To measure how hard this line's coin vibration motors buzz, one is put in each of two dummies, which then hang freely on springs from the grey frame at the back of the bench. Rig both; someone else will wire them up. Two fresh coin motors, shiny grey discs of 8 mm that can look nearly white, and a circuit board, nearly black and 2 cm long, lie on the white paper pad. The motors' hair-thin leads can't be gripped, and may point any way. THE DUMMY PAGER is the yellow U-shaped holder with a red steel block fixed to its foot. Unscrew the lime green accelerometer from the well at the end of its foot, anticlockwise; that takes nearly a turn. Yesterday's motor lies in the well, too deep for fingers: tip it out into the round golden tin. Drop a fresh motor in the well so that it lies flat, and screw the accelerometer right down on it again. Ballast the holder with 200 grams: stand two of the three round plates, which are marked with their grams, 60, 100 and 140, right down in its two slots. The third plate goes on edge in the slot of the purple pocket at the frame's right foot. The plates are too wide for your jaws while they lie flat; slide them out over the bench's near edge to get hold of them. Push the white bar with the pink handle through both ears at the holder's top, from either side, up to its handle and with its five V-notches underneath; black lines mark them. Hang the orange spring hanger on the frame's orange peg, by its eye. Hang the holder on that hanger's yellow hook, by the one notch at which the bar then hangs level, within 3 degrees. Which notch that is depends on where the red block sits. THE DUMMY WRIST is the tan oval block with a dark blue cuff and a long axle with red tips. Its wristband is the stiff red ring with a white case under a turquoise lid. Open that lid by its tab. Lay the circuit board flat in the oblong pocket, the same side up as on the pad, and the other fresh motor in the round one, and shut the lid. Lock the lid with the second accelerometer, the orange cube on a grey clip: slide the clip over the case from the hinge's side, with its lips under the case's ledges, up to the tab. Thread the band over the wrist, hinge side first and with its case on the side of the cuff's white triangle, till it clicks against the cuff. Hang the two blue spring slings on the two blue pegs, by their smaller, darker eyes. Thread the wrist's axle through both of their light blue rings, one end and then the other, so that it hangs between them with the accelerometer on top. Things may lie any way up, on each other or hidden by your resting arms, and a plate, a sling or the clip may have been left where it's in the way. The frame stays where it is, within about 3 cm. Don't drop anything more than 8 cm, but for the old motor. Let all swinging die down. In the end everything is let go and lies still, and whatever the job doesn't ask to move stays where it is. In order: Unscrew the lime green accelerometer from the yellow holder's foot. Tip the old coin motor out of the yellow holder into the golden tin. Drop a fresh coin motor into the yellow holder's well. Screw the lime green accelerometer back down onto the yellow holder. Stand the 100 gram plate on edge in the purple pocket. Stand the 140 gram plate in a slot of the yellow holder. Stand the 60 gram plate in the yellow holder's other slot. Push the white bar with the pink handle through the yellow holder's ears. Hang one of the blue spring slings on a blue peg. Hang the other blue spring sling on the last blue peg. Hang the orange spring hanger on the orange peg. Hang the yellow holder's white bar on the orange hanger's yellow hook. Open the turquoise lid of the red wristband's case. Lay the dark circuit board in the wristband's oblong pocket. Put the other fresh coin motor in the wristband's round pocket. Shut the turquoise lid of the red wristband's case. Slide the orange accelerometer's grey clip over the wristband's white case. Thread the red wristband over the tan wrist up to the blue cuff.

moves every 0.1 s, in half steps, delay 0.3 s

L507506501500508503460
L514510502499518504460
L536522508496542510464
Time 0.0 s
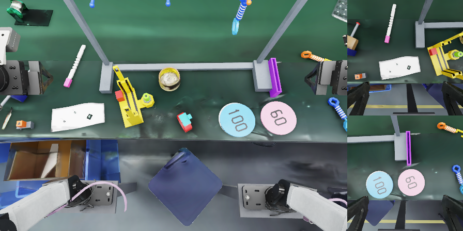C572 R591605307496589546600504500090 L415604306500590544600500500090

L554528512496562516485
L572530517495584520492
L577530519493594523500
L582522520494602524500
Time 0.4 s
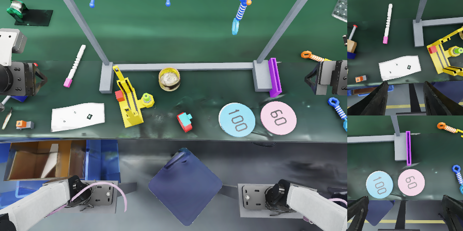C572 R591605307496589546600504500090 L417605306502590543599503490040

L583516519494606524500
L584504515497606524500
L584502509495608523500
L584510503493608523500
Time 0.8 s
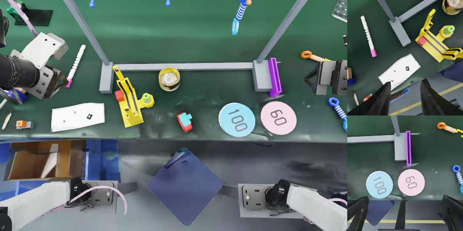C572 R591605307496589546600504500090 L429611309510593535584512447036

L582516502490608523500
L581528501488606525500
L578536498488606525500
L573552497488604527500
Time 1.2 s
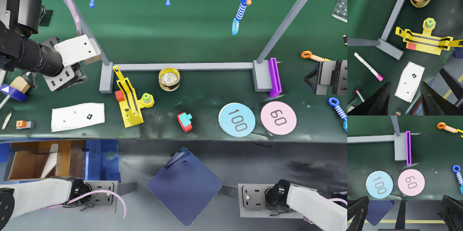C572 R591605307496589546600504500090 L443612314515595528543519412036

L569562498488604527500
L565578500490600526500
L561586504490598526500
L554596506493590523500
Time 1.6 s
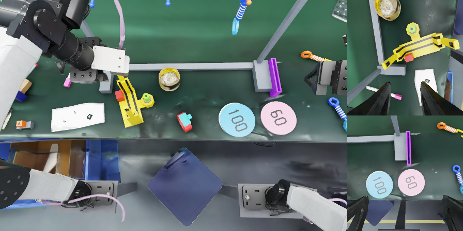C572 R591605307496589546600504500090 L457619316514598516490517402036

L551604506494584522500
L544608505494572519500
L540606507495566517500
L529592504496550513500
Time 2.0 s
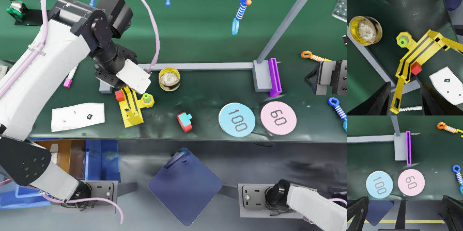C572 R591605307496589546600504500090 L467632317507600506445509417036

L520580502496538510500
L508562500497524506500
L503550497496514504500
L500540492494508503500
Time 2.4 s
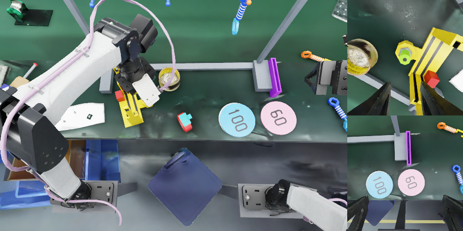C572 R591605307496589546600504500090 L474648319501600503422503437036

L498536490493506505500
L498528487492504503500
L497522486492504503500
L495518482490502505500
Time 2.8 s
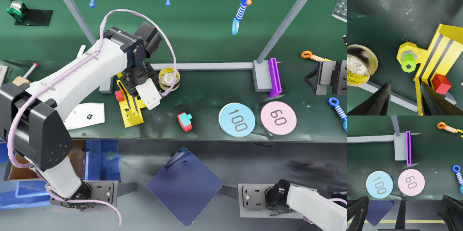C572 R591605307496589546600504500090 L475654320501600505418504442036

L493516480490502505500
L495514479490502505500
L495514479490502505500
L495512482490502505500
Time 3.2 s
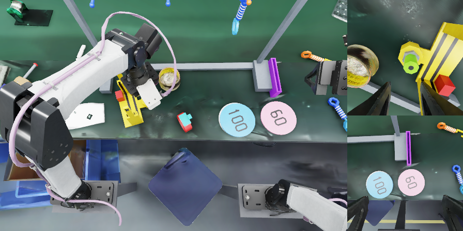C572 R591605307496589546600504500090 L475655321501600506418505443036

L495510485492502503500
L497506486492502503500
L498500490
L500498494
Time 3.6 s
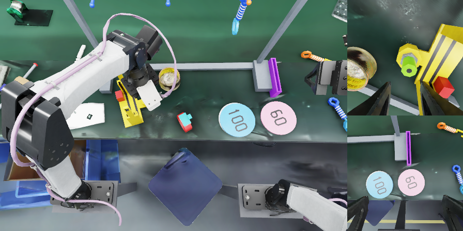C572 R591605307496589546600504500090 L475657320500600504418503443036

hold
L503496503
L504496504
L504496504
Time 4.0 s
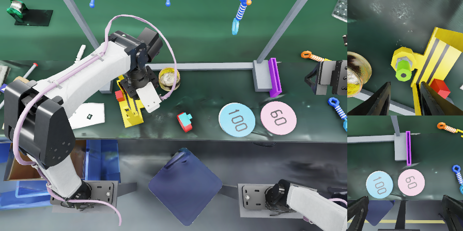C572 R591605307496589546600504500090 L474657318498600501417499444036

L504496504
L503496503
L503498503
hold
hold
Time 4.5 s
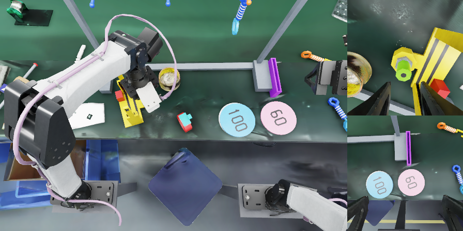C572 R591605307496589546600504500090 L474657318499600501417499444036

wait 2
L500512500
L501522501
L501522501
L500530500
L500530497
L500532497
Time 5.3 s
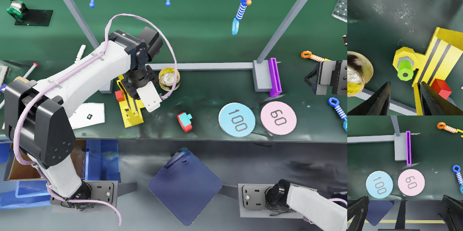C572 R591605307496589546600504500090 L474658318499600501417500444036

L501526499
L501526501
L501526501
L500524497
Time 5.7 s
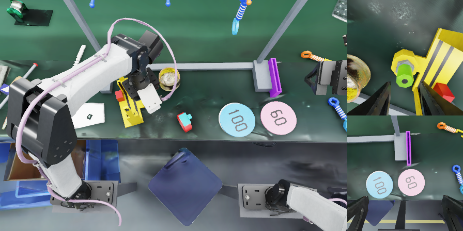C572 R591605307496589546600504500090 L474661318499600501417499444036

L500522497
L500520497
L500516500
L500514497
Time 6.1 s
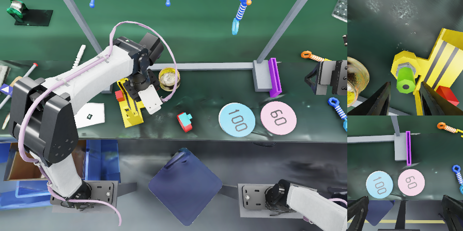C572 R591605307496589546600504500090 L474663318499600501417500444036

L500512497
L498510496
L498510496
L498508496
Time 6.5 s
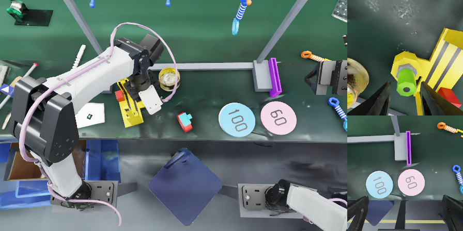C572 R591605307496589546600504500090 L475664319499600501417500444036

L500504500
hold
hold
L499502499500500500463
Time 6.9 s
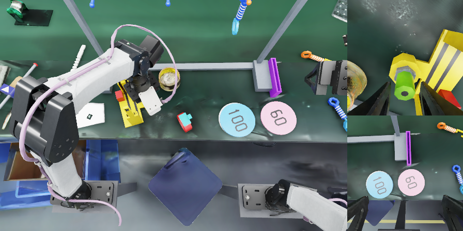C572 R591605307496589546600504500090 L474665318499600501417500444036

L499502499500500500463
L499500499500500500477
L499500499500500500477
L499500499500500500477
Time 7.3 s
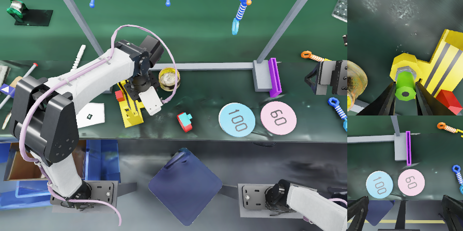C572 R591605307496589546600504500090 L475665318499600501417500444023

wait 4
L499500499500490500490
L500500500500482500490
L500500500500458500490
L500500500500436500490
L500500500499410499490
L500498500499394499490
L501498499499382499490
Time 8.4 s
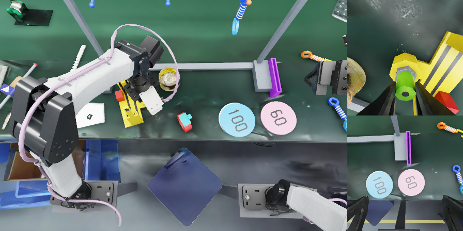C572 R591605307496589546600504500090 L474665318499600502423500436023

L501498499499376499490
L500498500499374499490
L500498500499372499490
L500498500499372499490
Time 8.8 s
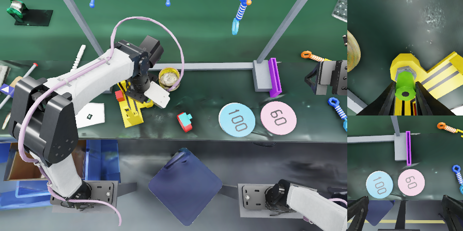C572 R591605307496589546600504500090 L474665318499600501461500408023

L501498501499372499490
L501498501499372499490
L501498501497372500490
L501500501499370501490
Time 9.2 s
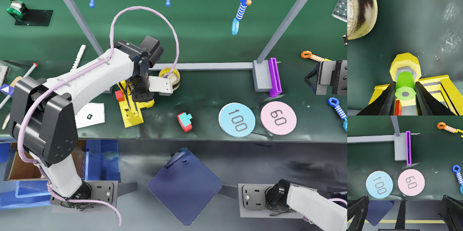C572 R591605307496589546600504500090 L474665319498600500518500402023

L501498501499370501490
L500498503499372501490
L500500503499374501490
L500500503499380501490
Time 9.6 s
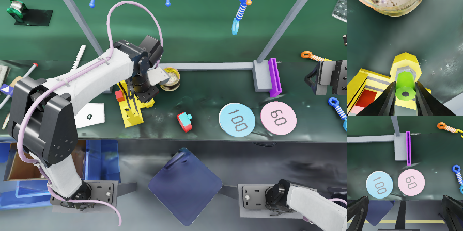C572 R591605307496589546600504500090 L474665319499600499571500429023

L500500503499384501490
L500500503499394501490
L500500503499404501490
L499500504499416501490
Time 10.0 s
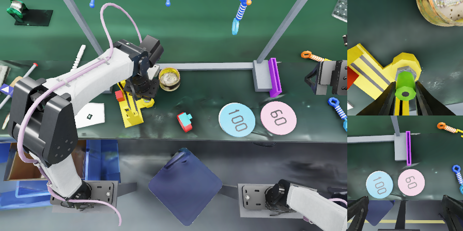C572 R591605307496589546600504500090 L474664319499600498598500479023

L499500504499426501490
L497500503499438501490
L499500504499448501490
L497500503500462503490
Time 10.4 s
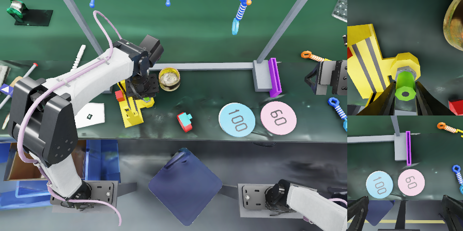C572 R591605307496589546600504500090 L474664318500600498597500523023

L497500503500470503490
L497500503500480503490
L497500503500486503490
L497496503500492503490
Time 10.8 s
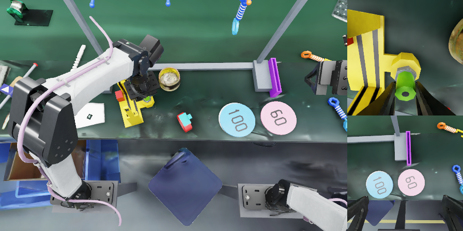C572 R591605307496589546600504500090 L474664318501600498590500544023

L497492503500494503490
L497488503
L497482503
L497480503
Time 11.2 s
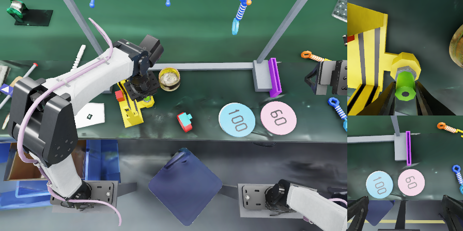C572 R591605307496589546600504500090 L474664318501600498587500548023

L497476503
L497478503
L499478504
L499480504
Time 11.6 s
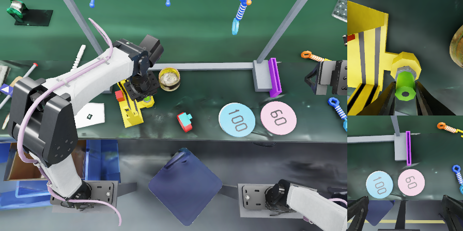C572 R591605307496589546600504500090 L474664318501600498587500549023

L497480506
L497482506
L497482506
L499486504
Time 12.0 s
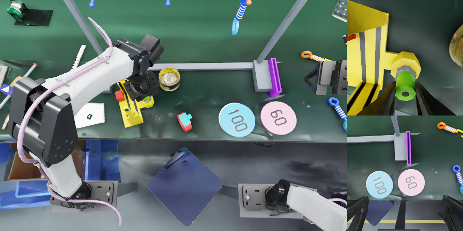C572 R591605307496589546600504500090 L474664318501600497587501549023

L499490504
L497496503
L499498504
L499498504
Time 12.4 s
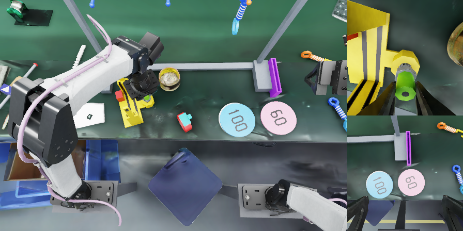C572 R591605307496589546600504500090 L474662318501600497587501550023

L499498504
L499498504
L499498504
L502498504
L500498503
hold
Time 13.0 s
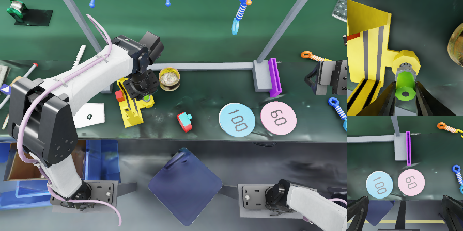C572 R591605307496589546600504500090 L474661318500600497586501550023

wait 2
L501488501
L501476501
L508462497501502499490
L512452487
L524448465499508499490
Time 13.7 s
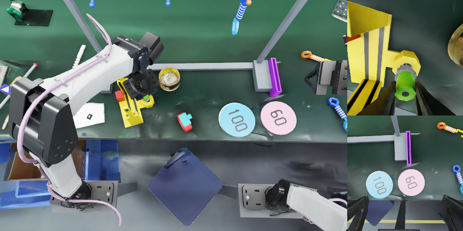C572 R591605307496589546600504500090 L474661318500600497586501550023

L533446449497510500490
L537454430497518500490
L536466422497524500490
L508490467499522501490
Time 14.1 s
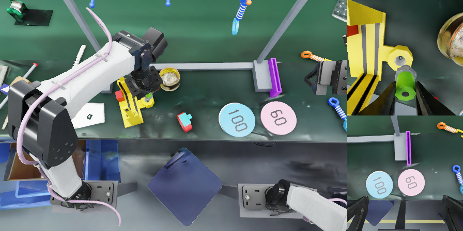C572 R591605307496589546600504500090 L477656317501600499588500548023

L481512515494518503490
L469522540494514503490
L465526562494512503490
L469530566494514503490
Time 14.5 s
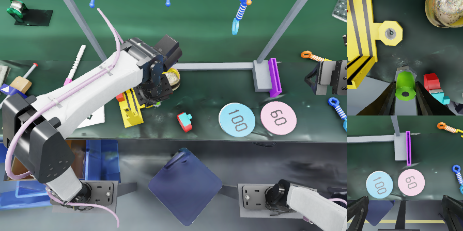C572 R591605307496589546600504500090 L485650309502600500593498537023

L477524558494512503490
L474524561494512503490
L470524562493512505490
L474522555493510505490
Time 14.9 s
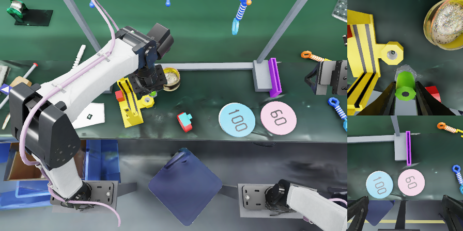C572 R591605307496589546600504500090 L481652320502600501594498534023

L469526558493510505490
L467526557490510505490
L471524552492508503490
L473530535490506505490
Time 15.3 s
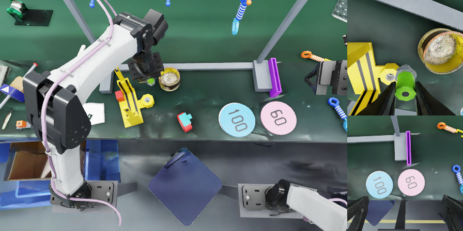C572 R591605307496589546600504500090 L478654332502600502595498531023

L478536512490506505490
L486540501489506503490
L490544496492506503490
L490548496492504503490
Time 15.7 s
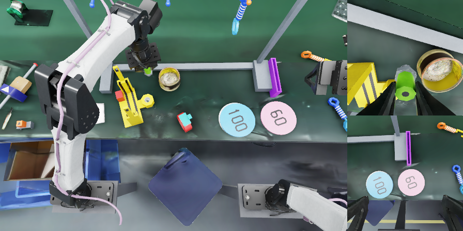C572 R591605307496589546600504500090 L475655341502600502596498529023

L490550499493502502490
L490552499493502502490
L492552500494502500490
L490548499493502502490
